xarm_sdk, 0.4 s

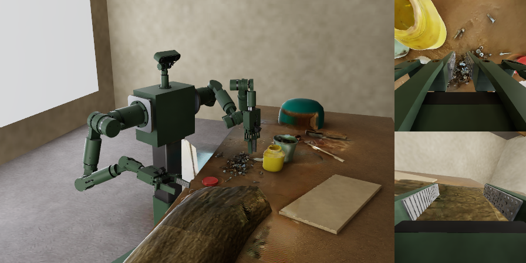R 561 -401 131, 99 8 -7, 9 -99 14, 85. L 528 160 115, 8 -1 -100, -8 -100 1, 22. Base. Camera 1444 -1315 841, -62 71 -34, 75 66 0
right.set_servo_cartesian([561.4, -400.9, 131.4, 115.4, -80.8, 69.6])
right.set_gripper_position(850)
left.set_servo_cartesian([527.7, 159.6, 114.5, 179.6, -4.9, -4.7])
left.set_gripper_position(224)
base.move(0.0, 0.0, 0.0)

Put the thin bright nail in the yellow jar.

right.set_servo_cartesian([561.5, -400.9, 131.4, 115.4, -80.8, 69.5])
left.set_servo_cartesian([422.1, 91.7, 56.9, 180.3, -0.8, -30.2])
left.set_gripper_position(237)
base.move(-0.1, 0.0, 0.0)
